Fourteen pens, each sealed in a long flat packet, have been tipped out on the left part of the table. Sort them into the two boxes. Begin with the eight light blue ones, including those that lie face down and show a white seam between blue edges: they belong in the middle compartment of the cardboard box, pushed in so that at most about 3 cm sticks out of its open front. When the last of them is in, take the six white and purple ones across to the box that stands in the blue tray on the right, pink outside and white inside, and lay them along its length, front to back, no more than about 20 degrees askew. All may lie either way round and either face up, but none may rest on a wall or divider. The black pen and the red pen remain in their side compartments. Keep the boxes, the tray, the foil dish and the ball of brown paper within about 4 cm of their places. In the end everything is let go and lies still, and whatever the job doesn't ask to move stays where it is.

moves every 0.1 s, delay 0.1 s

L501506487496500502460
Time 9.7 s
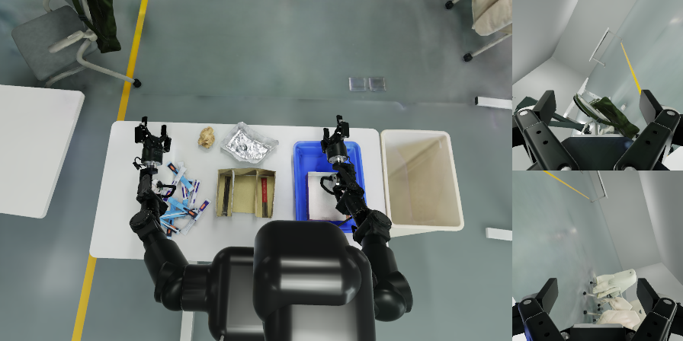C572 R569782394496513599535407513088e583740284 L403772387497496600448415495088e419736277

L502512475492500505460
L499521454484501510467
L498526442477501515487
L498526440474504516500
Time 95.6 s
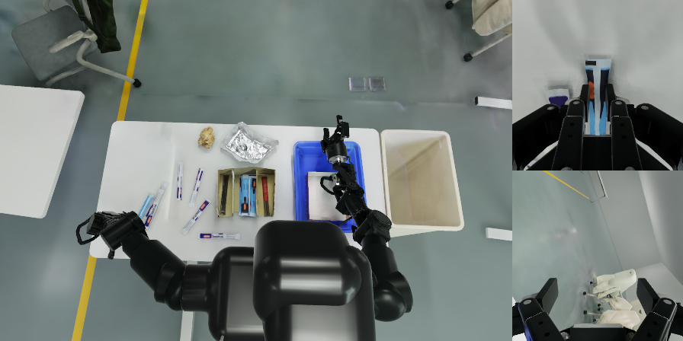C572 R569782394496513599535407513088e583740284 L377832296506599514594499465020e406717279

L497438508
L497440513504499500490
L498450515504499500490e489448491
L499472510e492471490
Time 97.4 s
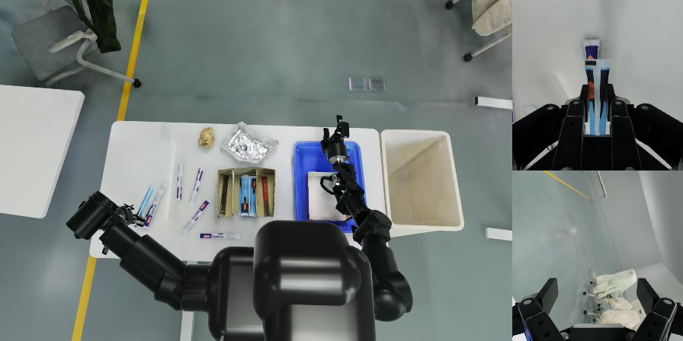C572 R569782394496513599535407513088e583740284 L394809300504599515596501471020e404687284

L578497516499494498490
L577498513499493498490
L576499512498493498490e518504519
L575500509497493498490e521508521
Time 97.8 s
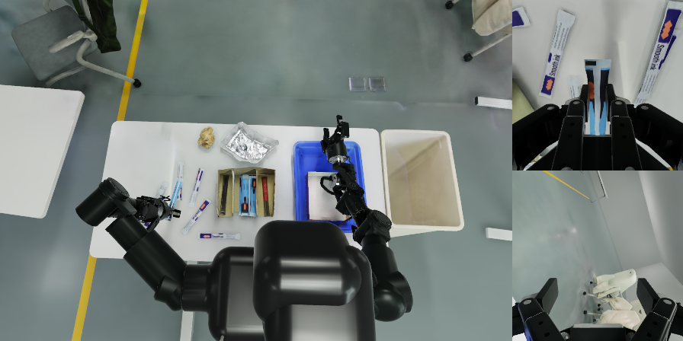C572 R569782394496513599535407513088e583740284 L425808307504599515599499484020e412685291

L573501507497493499490
L574501506497493499490
L575501507498494499490
L575501507498495499490
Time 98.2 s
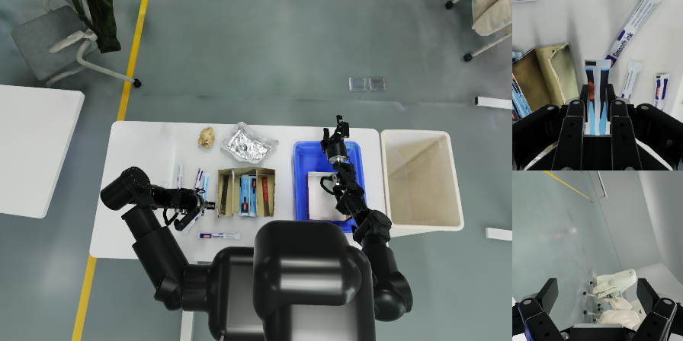C572 R569782394496513599535407513088e583740284 L455807312504599513600497497020e424690300

L574502507498496500490
L569513507499497500490
L564524506499499500490e562525514
L538538500e548530507
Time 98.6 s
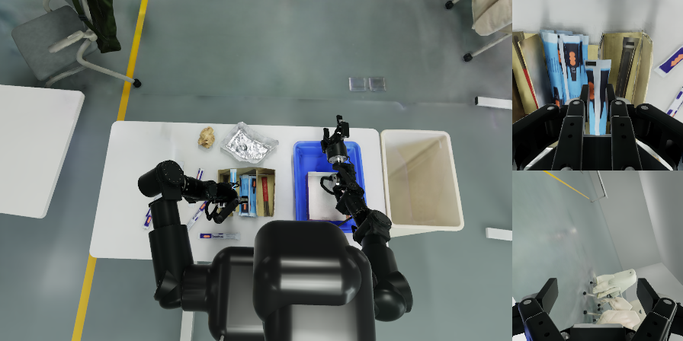C572 R569782394496513599535407513088e583740284 L482811316503599511600497505020e440698307

L518545499
L502538493
L501525492
L501512496499500500514
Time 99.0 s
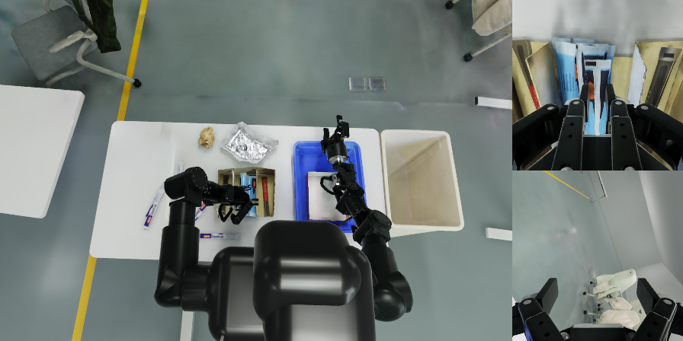C572 R569782394496513599535407513088e583740284 L486825317503599511600496503020e451708308

L500505496499500500511
L500502497499500500508
L500501498
hold
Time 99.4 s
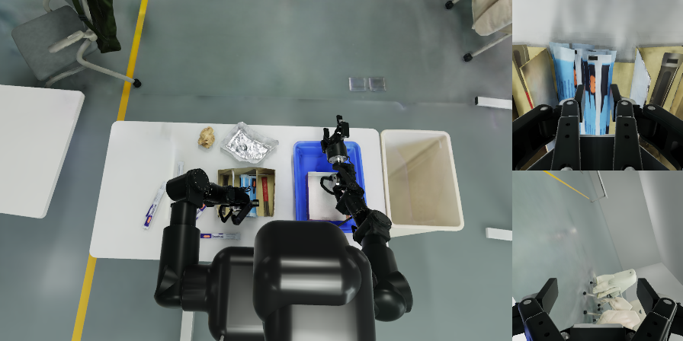C572 R569782394496513599535407513088e583740284 L486826316503599511600496503029e451710307

hold
hold
R499503489497499494460 L500487499
R498506477493498488460 L500473499
R500510466488495480468 L486458502502501500514
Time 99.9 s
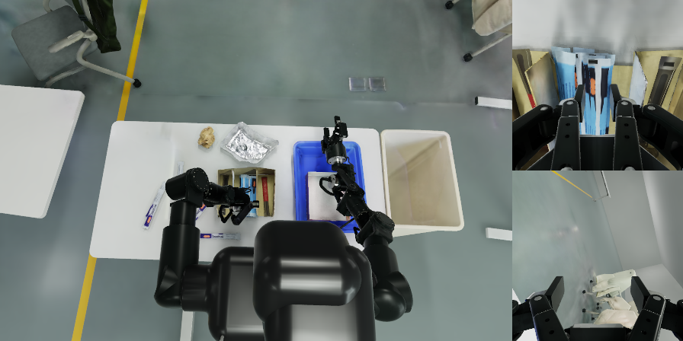C572 R568783390496518598527405519057e589739282 L487821314503600509600497503029e448705308

R500510461485493474487 L471450501502502500514
R501508462485491472500 L449467498502503501509
R500506466485489473500 L436487497503504502500e469470492
R501503471485487474500 L429497491502504503500e469479490
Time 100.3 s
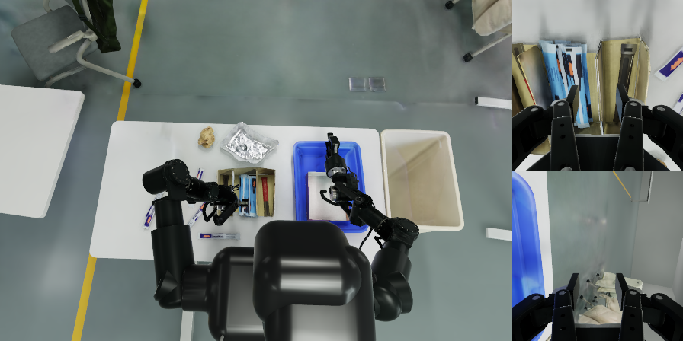C572 R566789374496543590486410542044e603733279 L468810312502599511600498497042e438692307

R500501474485486475500 L435496493503505502500
R501500476486485476500 L434497492502505502500
R499500476486483476500e507470514 L433498491502505502500
R498500477485481477500e504471513 L432498491502505502500
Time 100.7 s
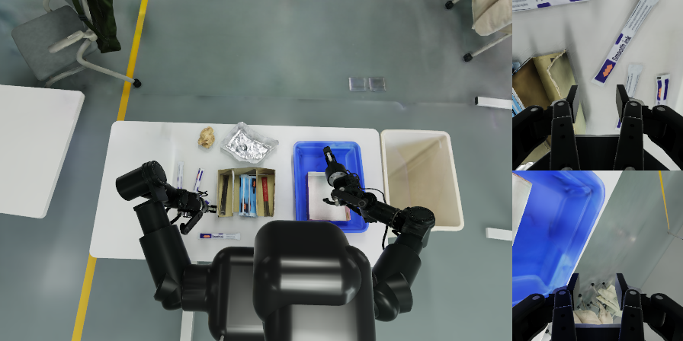C572 R566792363497564576446435553044e608720285 L441809308500599514599502486042e425687301

R497503475484480479500 L432499490503505502500
R498502476485479481500 L432504491503505502500
R498502475485478482500 L433509489502504502500
R498502473485476483500e490466517 L432514488501503503500
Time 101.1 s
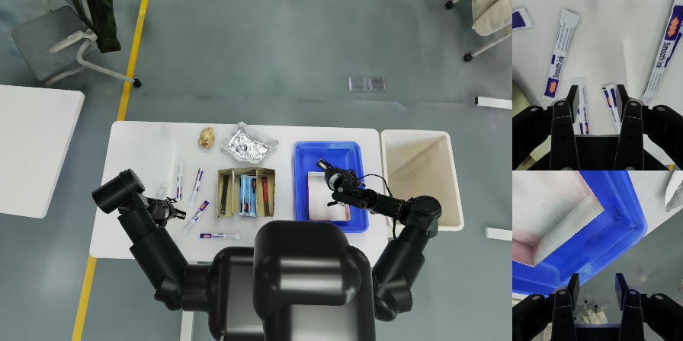C572 R564796350497582556416467544044e607709290 L414811304500598517597504477042e415687295

R497503472485476485500e486466517 L433518487501503503500
R495502471485474487500 L446516488501503502500
R494504467484474488500 L458512487
R496506468488479491500 L478506493
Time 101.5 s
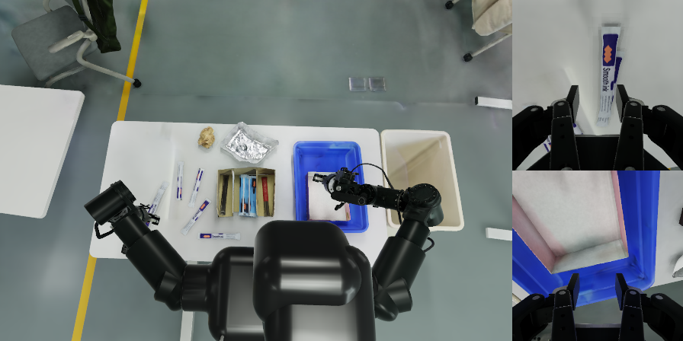C572 R563799336499594533401493514044e603699295 L392817301498598519596507473042e409694290

R495505473491484495500e485483510 L492502497
R497503484495492497500e487486508
R497497500500497499500
R498499501
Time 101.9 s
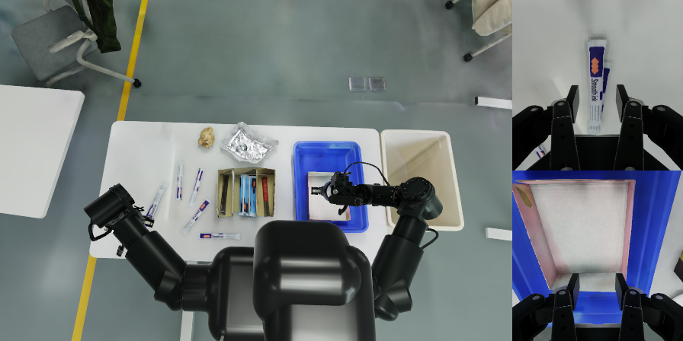C572 R562800329499597526400499501044e600695298 L390817300498598518596507473042e408696289

hold
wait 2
L500510500
L500521500
L501533497
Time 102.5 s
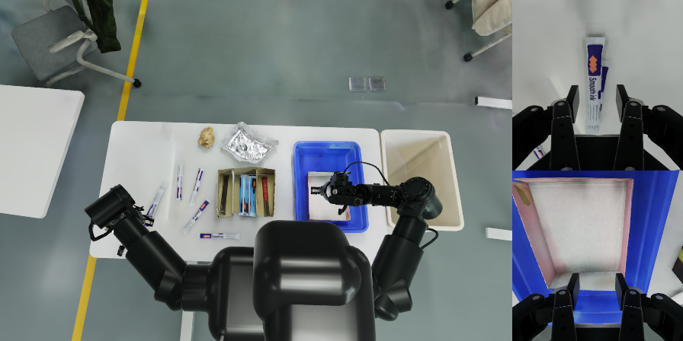C572 R561800329499597526400499501044e600695298 L390821301498598520596508474042e408700289

L502538496
L502531494
L502521493
L501513496
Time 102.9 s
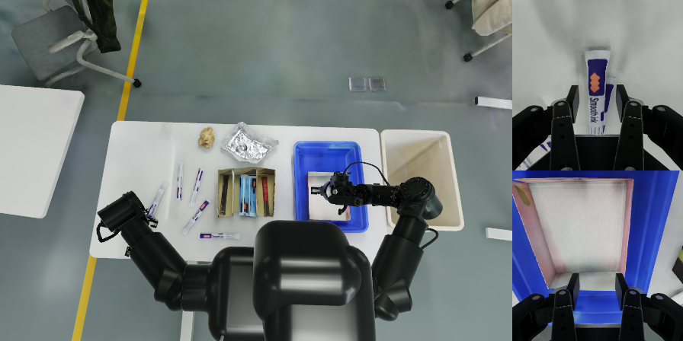C572 R561800329499597526400499501044e600695298 L390832301498598519596508474042e410711288

L502509497
L501505498499501500460
L501503498499501500460
L501501499499500500471
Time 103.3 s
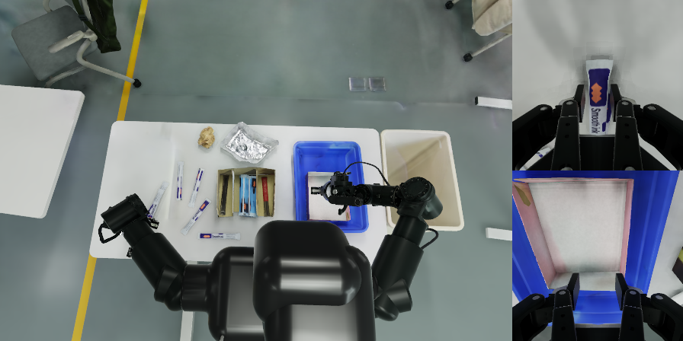C572 R561800329499597526400499501044e600695298 L390834301498598519596507473020e410713288

L502501499499500500481
L502501499500500500481
L502501499500500500481
L501501499
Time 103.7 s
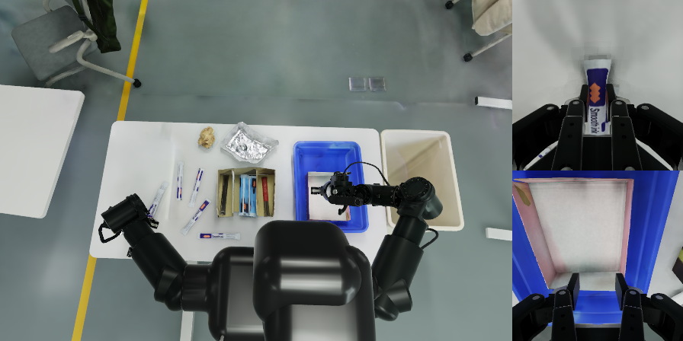C572 R561800329499597526400499501044e600695298 L390834300497598519596508473020e410713288

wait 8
L501490499
L501479499
L497457504
L496441507
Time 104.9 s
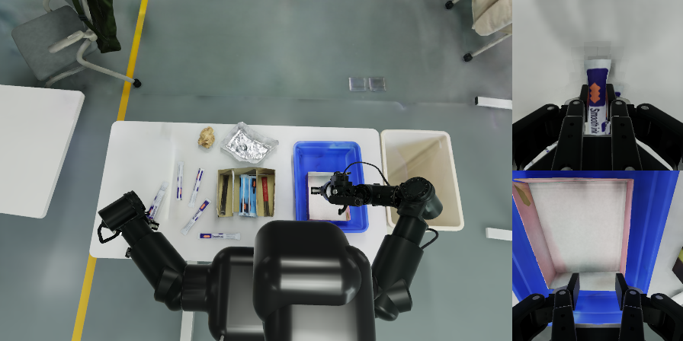C572 R561800329499597526400499501044e600695298 L391827297498599516596506472020e409705289

L496444510503499501490
L497453512503499501490
L498474509
L499490509
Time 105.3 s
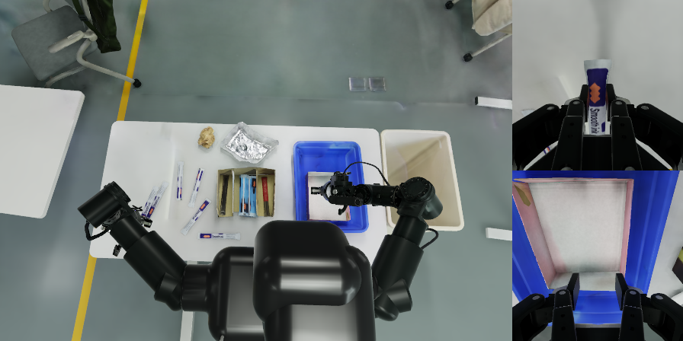C572 R561800329499597526400499501044e600695298 L391809300497598517596507472020e408689289

L499498503
L498498501
L498498501
L498498501
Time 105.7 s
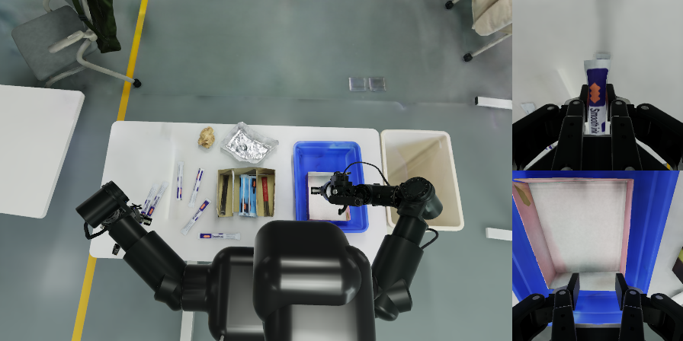C572 R561800329499597526400499501044e600695298 L391809300497598518596507473020e408687288

L498499501
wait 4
R487495494500493500500 L514497502500503500490
R474491487500486501500 L528495503500507500490
R461486481501475503500 L553491508500515499490
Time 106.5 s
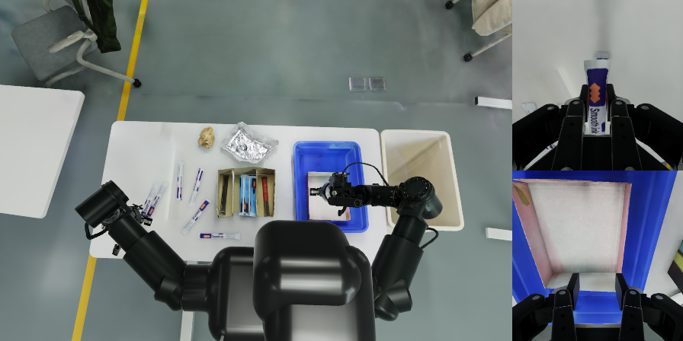C572 R557799326496597526400498491044e598692299 L395808300497598518595508469020e410685290

R455484478501467503500e475475510 L566488510500522500490
R457485479503465503500e471473510 L574487513500527500490
R459484484506463503500 L573488512500530500490
R462486482506465504500 L573490511501533500490
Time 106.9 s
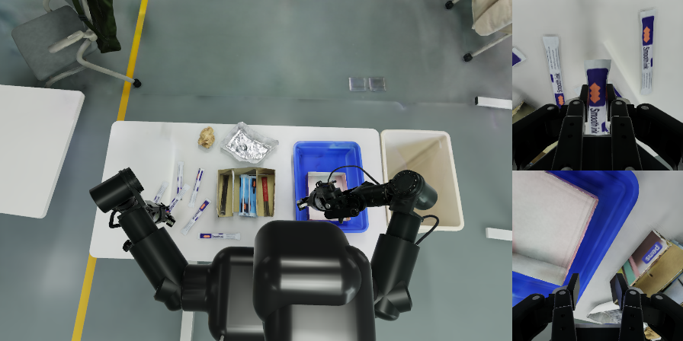C572 R540793317479595524417495445044e590686301 L421803303503598518578509438020e422680298

R463486481507465504500 L573492509501535501490
R463487481509466504500 L573494508501535501490e544495516
R462488482511467504500 L572495508502535501490e544496512
R456493485512467504500 L570495507503533501490
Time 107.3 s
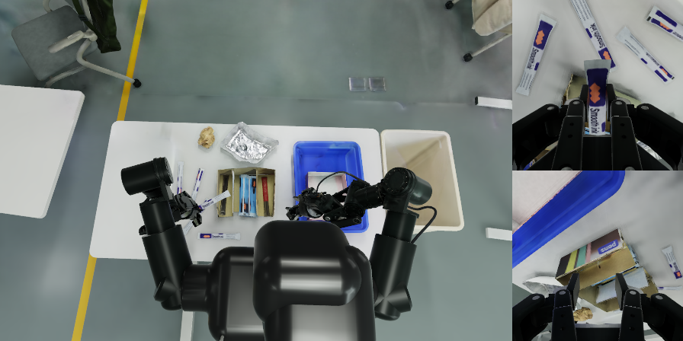C572 R525787310461590521454501411044e583683303 L449801307511598517540512409020e440677304

R451498489513468504500 L571495506503531501490
R455505498511475504500 L571496506503528501490
R462511504509482503500 L570496507504526501490
R480509504505491501500 L555497505503519501490e519503500
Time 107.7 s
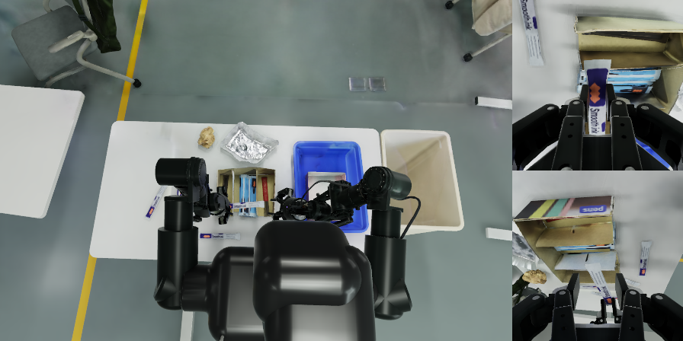C572 R508789309449584519489516402044e574685305 L478799311517597516501516401020e455676306

R493504499 L541498504502512500490e503505501
Re508506500 L517500503500504500490
Re508506500 L505501500
hold
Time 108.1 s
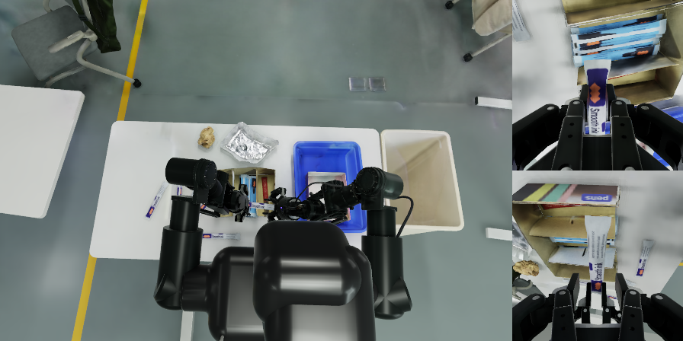C572 R506790308449584518491516402044e572687305 L487798312518597516491518402020e460677307

hold
hold
hold
hold
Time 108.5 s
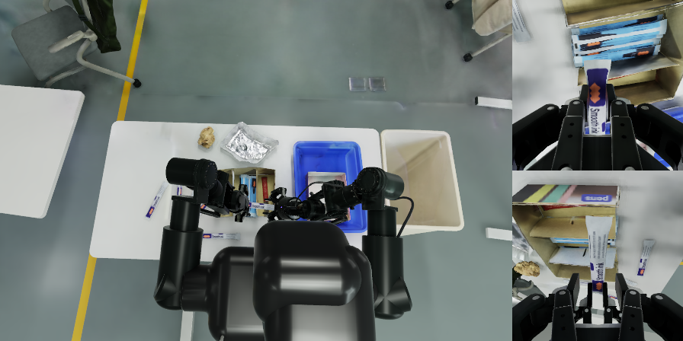C572 R506790308449584519491516402044e573688305 L487798312518597516491518402020e460677307

hold
hold
hold
R494509502
R487518504
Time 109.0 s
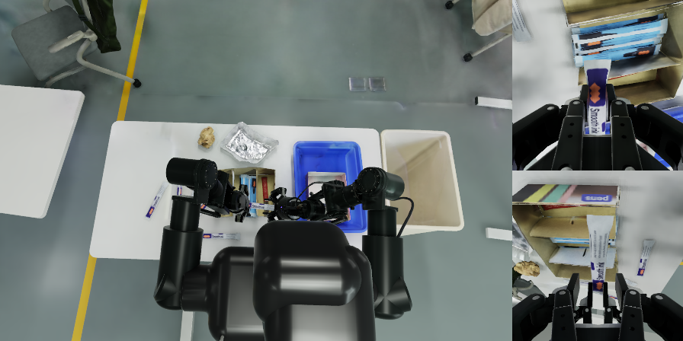C572 R505791310449584519491517402044e572690305 L488798312518597516491518402020e460677307

R485521501
R486520500e497527500
R492512499499500499460e505521499
R498505498498501500460
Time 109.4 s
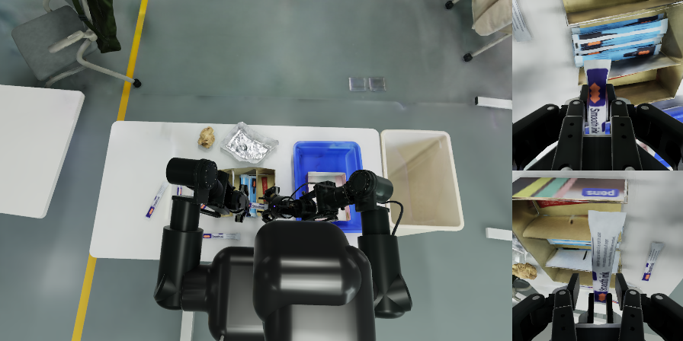C572 R500798311449584519491517402031e570697305 L488798312518597516491518402020e460677307

R500501499499500500470
R500500501500500500481
R500500500500500500481
R500500500500500500481
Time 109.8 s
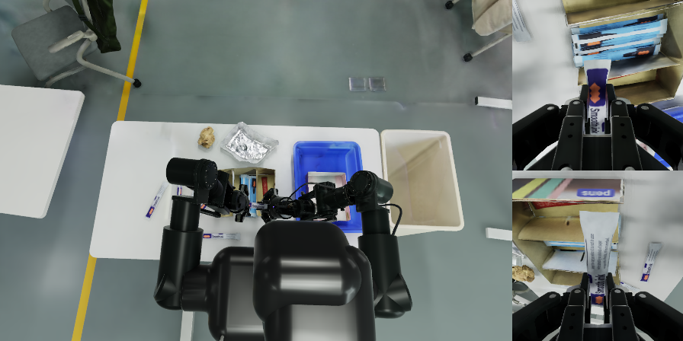C572 R500798310449584518491516402020e571699305 L488798312518597516491518402020e460677307

L500500499500500500523
L500500499500500500523
L500500500500500500519
L500499501500500500505
hold
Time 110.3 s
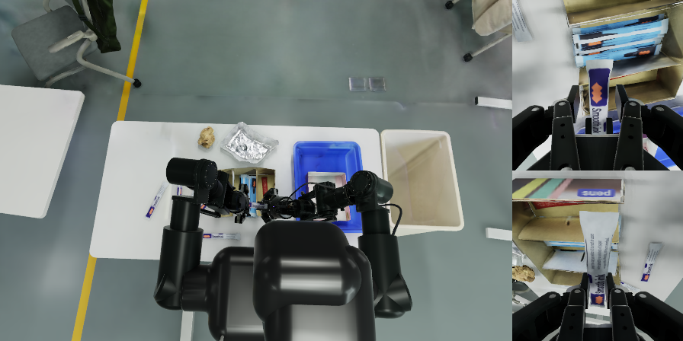C572 R500798311449584518491516402020e571699305 L488798311518597515491517402042e460677306

hold
hold
L497487500
L494475499
R515501499 L470477500500495500500e465479493
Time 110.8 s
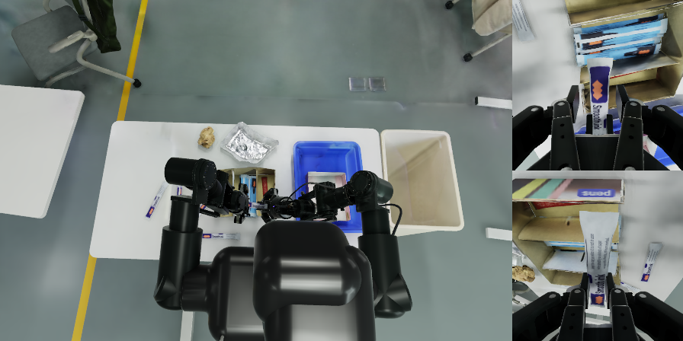C572 R500798311449584518491516402020e573698305 L486794311518597515490517402042e456674305

R530501499499502499490e529501498 L448485501499490499500e450485492
R549504504494513493490e536498496 L434500501497481499500
R560506507488523489490 L436509501497477498500
R556507511489527487490 L435515500496475498500
